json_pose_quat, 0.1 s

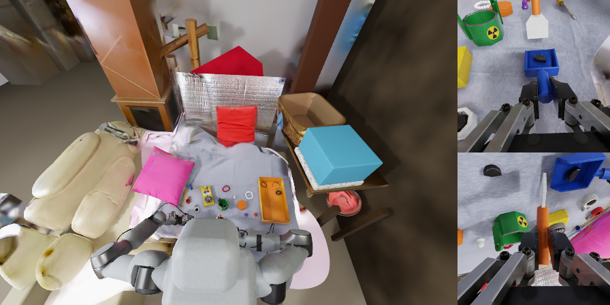R 379 18 98, 64 34 -69, -19 94 29, 14. L 356 155 42, 14 -84 -53, -99 -16 0, 15. Camera -60 -49 1330, 65 2 -76, 5 -100 2
{"right": {"position": [0.379, 0.018, 0.098], "rotation": [0.356, -0.035, 0.918, 0.171], "gripper": 0.014}, "left": {"position": [0.356, 0.155, 0.042], "rotation": [0.316, 0.665, -0.566, 0.371], "gripper": 0.015}}

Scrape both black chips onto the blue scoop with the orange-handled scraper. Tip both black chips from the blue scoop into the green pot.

{"right": {"position": [0.378, -0.024, 0.111], "rotation": [0.356, -0.036, 0.917, 0.174], "gripper": 0.000}, "left": {"position": [0.355, 0.146, 0.048], "rotation": [0.318, 0.667, -0.559, 0.377], "gripper": 0.000}}
